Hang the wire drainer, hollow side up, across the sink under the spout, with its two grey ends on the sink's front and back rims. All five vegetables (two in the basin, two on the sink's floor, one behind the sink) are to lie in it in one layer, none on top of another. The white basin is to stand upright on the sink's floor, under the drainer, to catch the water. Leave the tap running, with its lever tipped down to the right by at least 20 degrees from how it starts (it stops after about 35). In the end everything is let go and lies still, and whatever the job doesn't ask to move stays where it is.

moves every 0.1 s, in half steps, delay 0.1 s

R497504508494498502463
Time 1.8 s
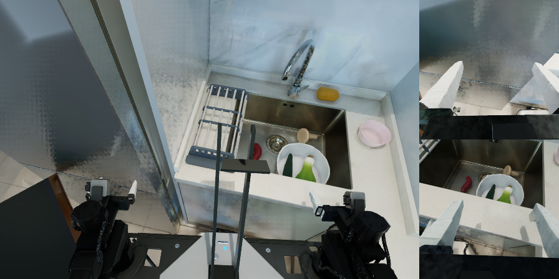C559 R598687311502543590600500498102 L432681317501536593600505497101

R493508514487496506463
R482524534468494512476
R472536551455492517495
R462558573446496517500
R452576591440500517500
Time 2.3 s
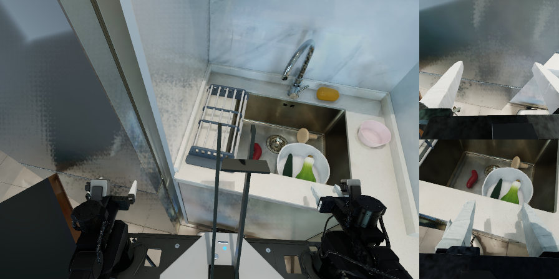C559 R597689318498557582600507497065 L432681317501536593600505497101

R419600609438500514500
R408620629435510506500
R391642645436518499500
R374664662437524495500
R360686674441530491500
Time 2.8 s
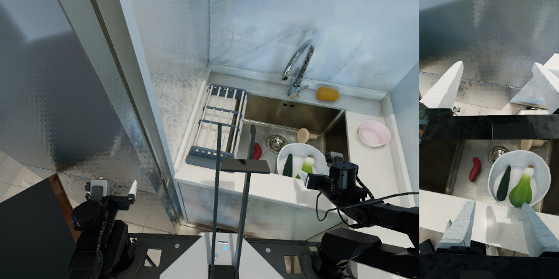C559 R589697333496573568599514491065 L432681317501536593600505497101

R349708683444534487500
R338730690450540485500
R332752691453544483500
R337776686460548483500
R342796684464550483500
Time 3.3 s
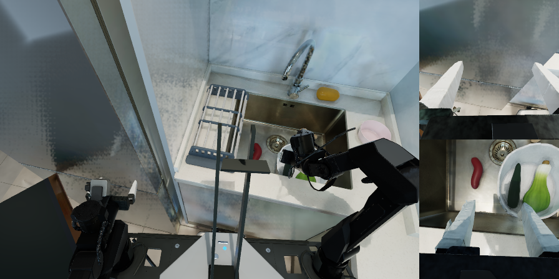C559 R577710356506583556596511474065 L432681317501536593600505497101

R365802666471544484500
R390804648477538486500
R417778615479530487500
R443748584482522488500
R462700549485516491500
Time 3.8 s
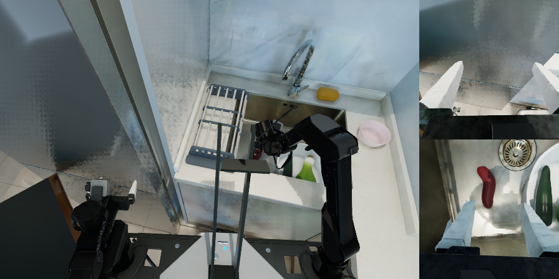C559 R563737378516586548591506459065 L432681317501536593600505497101

R479650518486510493500
R494592492489502494500
R501538487494500496500
R499508498
R497504499
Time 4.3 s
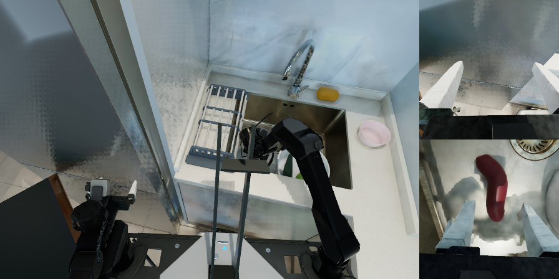C559 R561755380521588542589500455065 L432681317501536593600505497101

R497504499
R497504499
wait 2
R502508504
R504516509
R509532516
R517548519
R517554514
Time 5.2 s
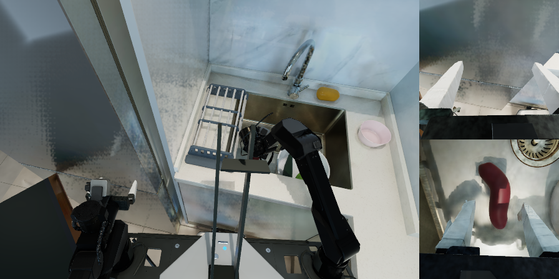C559 R562758384522588543589501454065 L432681317501536593600505497101

R514552511
R506536508
R504524505
R503512501
R501504502
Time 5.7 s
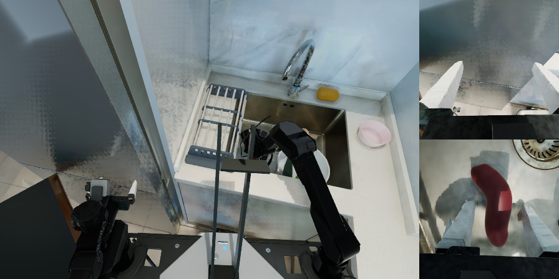C559 R564766386522588542589499454065 L432681317501536593600505497101

hold
hold
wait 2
R500500500498498501460
R500500500498500501460
R501500502500500500460
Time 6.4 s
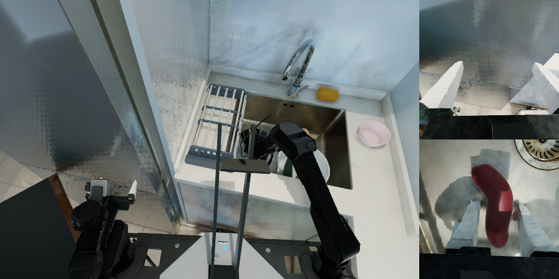C559 R564766386522588542589500455039 L432681317501536593600505497101

R500500500500500500463
R502500499500500500464
R501500497500500500464
R502500499500500500464
R500482500
R500464500
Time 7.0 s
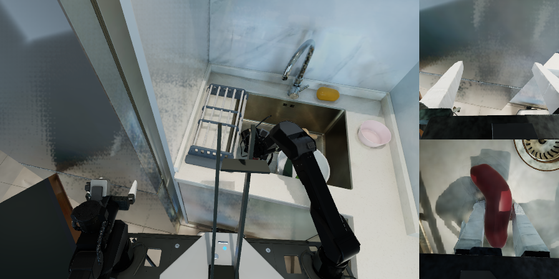C559 R564766386522588542589500455037 L432681317501536593600505497101

R505418482495484498490
R511378469491468500490
R519348453489454500490
R523334447493446503490
R529334431495442504490
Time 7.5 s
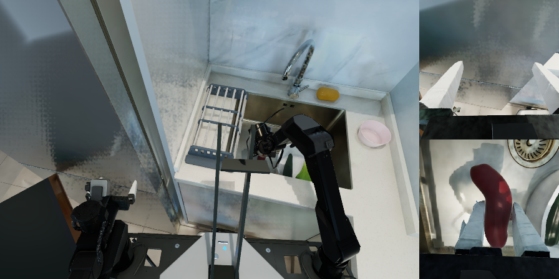C559 R567744374511593535599493487037 L432681317501536593600505497101

R533338425498442505490
R534348413503442507490
R533356405507442512490
R533380385510444513490
R533398375515448515490
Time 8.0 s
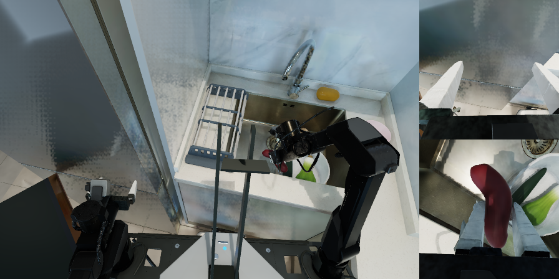C559 R573715350487594531591499542037 L432681317501536593600505497101

R529432370519456514490
R526456373523464512490
R516492412519476509490
R512520447513488505490
R505528481505496502490
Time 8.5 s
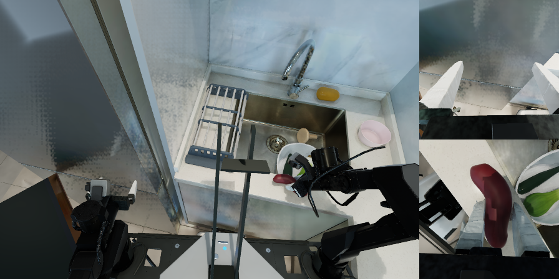C559 R578710326469588535574499567037 L432681317501536593600505497101

R502530488
R501518497
R500510496
R501504497
hold
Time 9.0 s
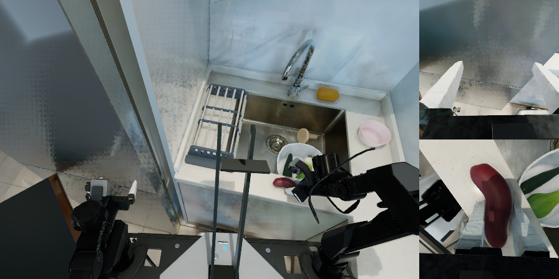C559 R578713324469589535574500567037 L432681317501536593600505497101

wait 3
R499500498500500500522
R499500498500500500522
R503490497500500500519
R508480492
R516450487504498500500
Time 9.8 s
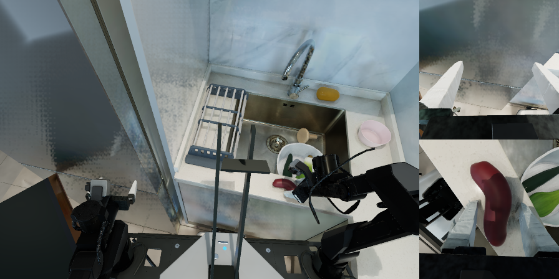C559 R579713322469589532574501567057 L432681317501536593600505497101

R521426489509496500500
R516416513519484503500
R509418535528470505500
R501448563535456506500
R493474579541446508500
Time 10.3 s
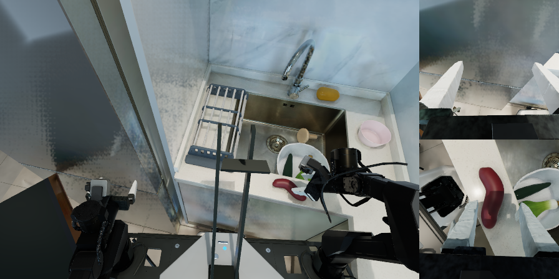C559 R579697325456582538554490584057 L432681317501536593600505497101

R486504589541444508500
R483520592539444509500
R479532592542444512500
R480538594543448514500
R477544593545452513500
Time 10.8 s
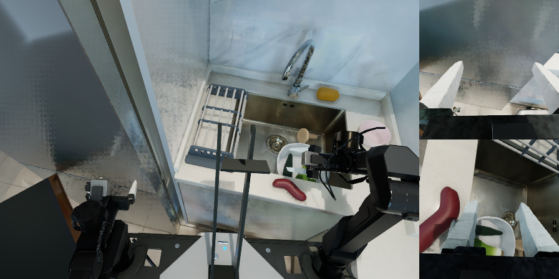C559 R573696348429558539508451587057 L432681317501536593600505497101

R475546594548454514500
R470548592553456516500
R466550593555458517500
R462552588556460519500
R458554588556462519500
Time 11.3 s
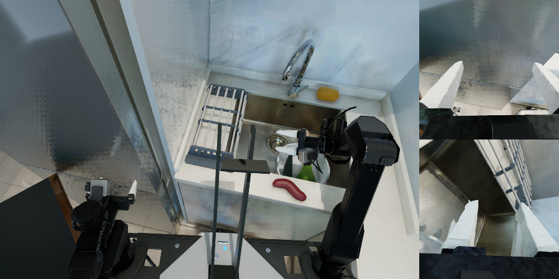C559 R566700371409528531489413547057 L432681317501536593600505497101

R447556584558462518500
R435556581558462518500
R422550562543472514500
R415546541526482509500
R431532517511490504500
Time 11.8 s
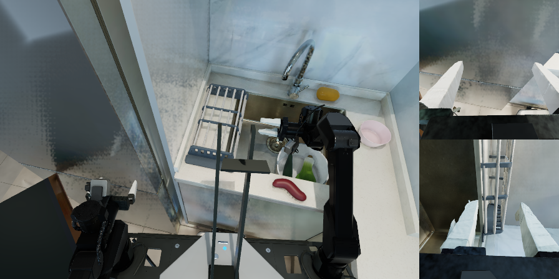C559 R551708388401506513495400502057 L432681317501536593600505497101

R450518506
R477506501
R492500501
R497498503
R497498503
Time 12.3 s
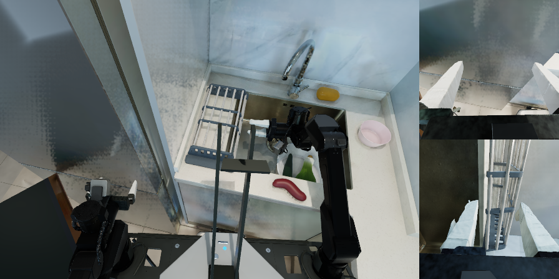C559 R545710389401505511495400500057 L432681317501536593600505497101

hold
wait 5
R492502501498500501493
R486502502500502500493
R466504502
R451504502
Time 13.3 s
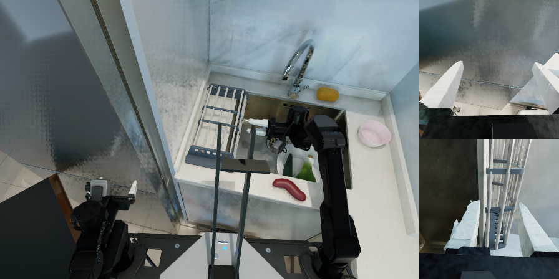C559 R543710391401505513495400500051 L432681317501536593600505497101

R447506499
R454504500
R470504500
R478502501
R488502498
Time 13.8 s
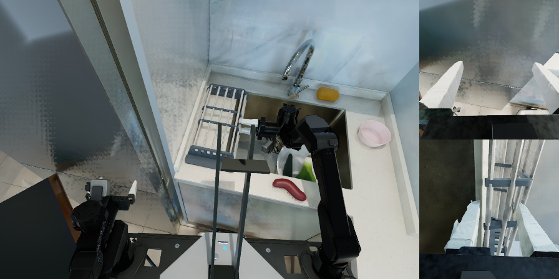C559 R534710391401505512495400500051 L432681317501536593600505497101

R495502498
hold
hold
R499500498497500499460
R499500498497500499460
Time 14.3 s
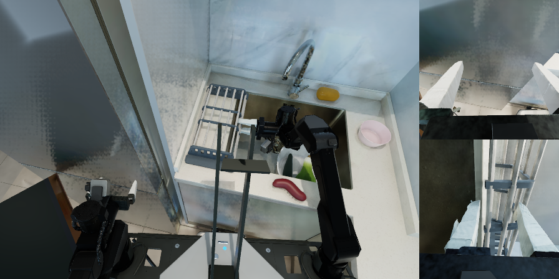C559 R533710391401505512495400501037 L432681317501536593600505497101

R499500498500500500464
R500500500500500500466
R500500500500500500466
R500500500500500500466
R502486499
R502472499
R516438491498502496490
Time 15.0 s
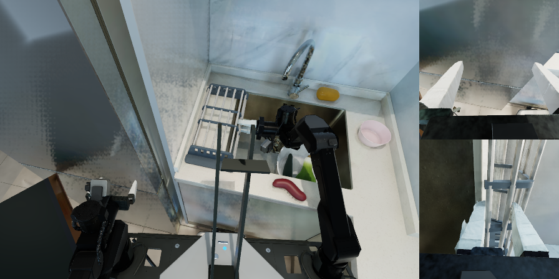C559 R533710391401505513495400501035 L432681317501536593600505497101

R529404485497504493490
R543374473493514479490
R556360467493524468490
R559356461485532461490
R562364456479536457490
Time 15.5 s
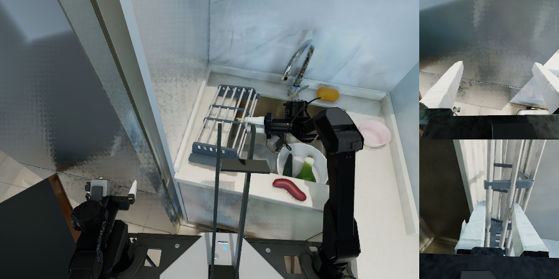C559 R542695384408531524473406520035 L432681317501536593600505497101

R553384462472538460490
R546408469464538468490
R538434481458540473490
R532444493460540478490
R524442505468542486490
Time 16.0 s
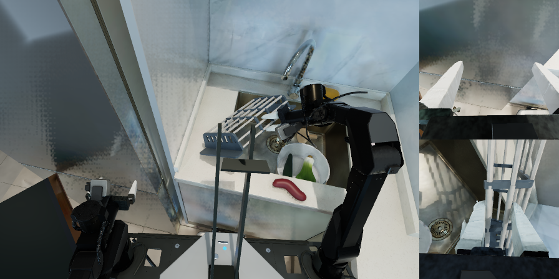C559 R556684376437571530462438568035 L432681317501536593600505497101

R526452510468546488490
R524464511466548493490
R522474515464550498490
R519484518465552504490
R520492520466554508490
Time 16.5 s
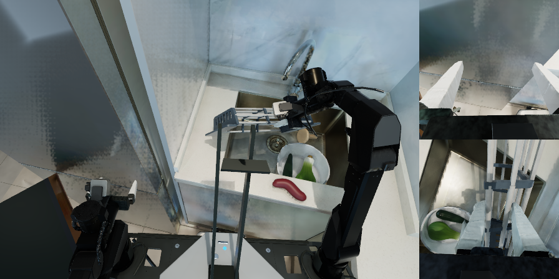C559 R563679376456586526498471596035 L432681317501536593600505497101

R520496522469556514490
R525500522468558516490
R524502525469556520490
R522504525469556524490
R522510530471554528490
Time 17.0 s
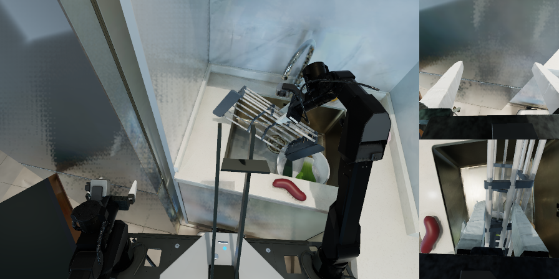C559 R568681379455587519548505587035 L432681317501536593600505497101

R522516532472554530490
R525526542471552534490
R526536550474550540490
R525538557476548545490
R524540555477544547490
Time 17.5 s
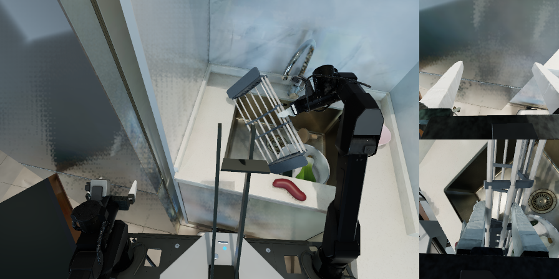C559 R573688388438576521573546550035 L432681317501536593600505497101

R519524544480538554490
R519512538484536559490
R515498520485528561490
R510490509490522561490
R503492492487514556490
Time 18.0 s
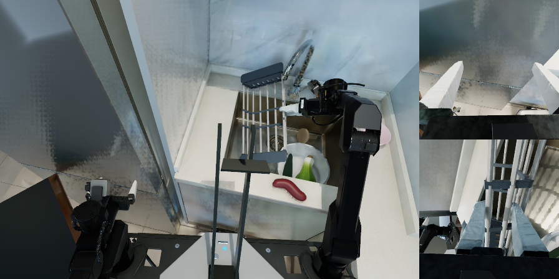C559 R576694396416543533550585516035 L432681317501536593600505497101

R498494479488506549490
R489496470491500539490
R488500468493498529490
R488502468492498521490
R490504472494498516490
